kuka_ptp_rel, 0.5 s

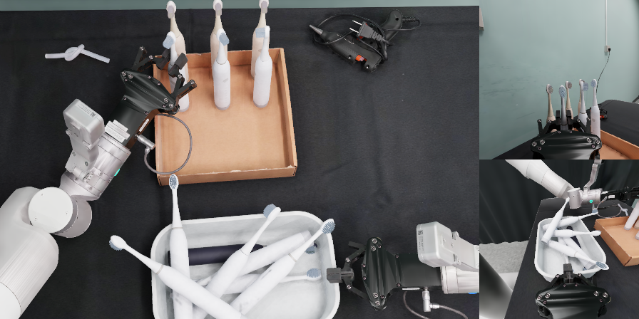R joints 26 50 -49 -77 39 -16 64, 368 -120 76, 3 96 -29, 100 -4 -1, 0. L joints -49 21 78 -36 -70 -47 -20, 651 91 150, 78 -58 22, -59 -80 -3, 13. Camera 171 7 978, 37 0 -93, -1 -100 0

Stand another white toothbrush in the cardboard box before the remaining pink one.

L: PTP_REL {A1 -0.10, A2 -0.68, A3 -0.40, A4 1.33, A5 -0.36, A6 -0.84, A7 -1.04}
L: GRIP(0.0)
